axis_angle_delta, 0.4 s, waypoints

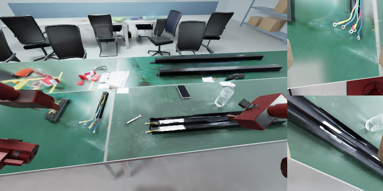R 492 -419 303, 59 1 -81, 52 -77 37, 74. L 491 409 315, 40 -1 -92, -1 -100 1, 74. Base. Camera 177 -3 716, 70 0 -71, 1 -100 1

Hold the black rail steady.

right position: 0.0 0.0 0.0
left position: 0.0 0.0 0.0
base: 1.9 -0.7 -1.2
